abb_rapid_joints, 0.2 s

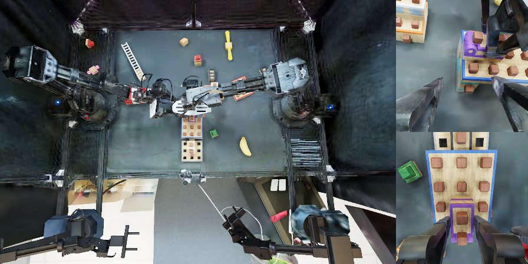R joints 6 27 -14 1 76 98, -59 12 96, -1 1 -100, 3 100 1, 31. L joints 1 -8 59 20 -21 -30, -22 84 103, -12 -85 -52, -97 0 23, 55. Camera -310 -5 1035, 19 -1 -98, -1 -100 1
T_ROB_R: MoveAbsJ [6.0,26.6,-14.0,0.7,75.8,97.9], vmax, fine, tool0;
T_ROB_R: g_MoveTo 30.8;
T_ROB_L: MoveAbsJ [1.1,-8.5,59.3,20.1,-20.9,-30.0], vmax, fine, tool0;
T_ROB_L: g_MoveTo 54.6;

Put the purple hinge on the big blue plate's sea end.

T_ROB_R: MoveAbsJ [5.8,28.3,-13.4,0.4,75.6,97.8], vmax, fine, tool0;
T_ROB_R: g_MoveTo 48.2;
T_ROB_L: MoveAbsJ [1.0,-7.5,59.4,20.3,-20.7,-30.4], vmax, fine, tool0;
T_ROB_L: g_MoveTo 53.8;
